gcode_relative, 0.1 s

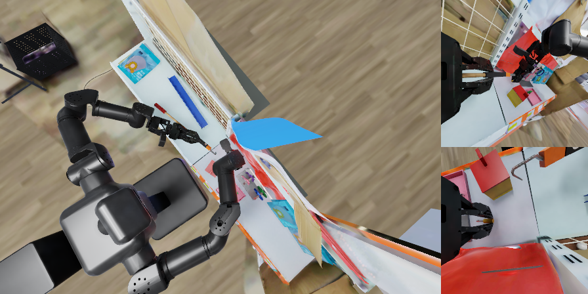R 504 -60 23, 0 -1 -100, 100 -9 1, 14. L 404 160 119, 59 -73 -35, -68 -21 -71, 16. Camera 418 -52 1194, 6 10 -99, 84 -55 0

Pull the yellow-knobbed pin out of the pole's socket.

T1 G91 G1 X-0.3 Y-0.2 Z-2.4 A0.0 B0.0 C0.0 S0.0
T2 G91 G1 X0.0 Y0.0 Z0.0 A0.0 B0.0 C0.0 S0.0
